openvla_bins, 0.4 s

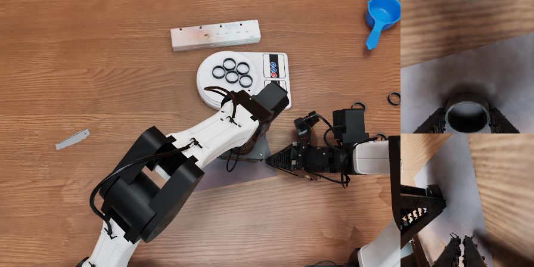R 156 62 916, -83 7 55, 53 36 77, 0. L 85 47 917, 2 33 94, 100 8 -5, 31. Camera 901, -1 -33 -94

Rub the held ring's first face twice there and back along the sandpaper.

128 128 128 128 128 128 1 89 128 128 128 128 127 0
